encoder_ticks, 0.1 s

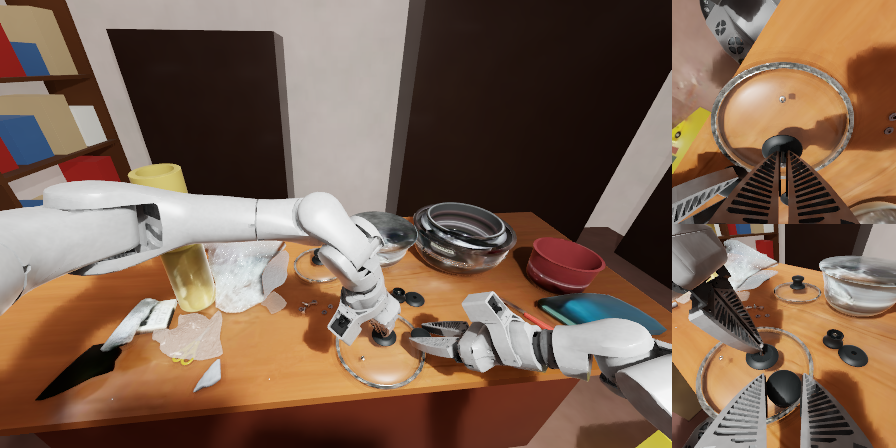R joints -100 -35 17 -136 13 -47 45, 305 -180 68, 56 55 -62, 70 -71 0, 45. L joints -6 29 93 -110 56 -44 -56, 323 -91 63, 30 -28 -91, 71 71 1, 8. Base. Camera -109 25 609, 86 0 -51, 0 -100 1
910,1655,2238,504,2191,1518,2560,45,1975,2376,3109,800,2682,1549,1408,8,0,0,2048

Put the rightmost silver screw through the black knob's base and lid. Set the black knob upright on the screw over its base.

910,1655,2238,504,2191,1518,2560,41,1976,2381,3109,794,2682,1550,1407,3,0,0,2048
